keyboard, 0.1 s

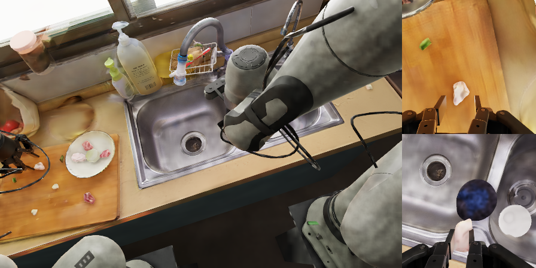R 25 725 386, -6 99 10, 83 0 55, 22. L -700 748 298, 1 100 0, 9 0 100, 44. Camera 807, -11 89 44, 99 12 0

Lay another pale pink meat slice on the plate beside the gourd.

R> a27 s9 x22
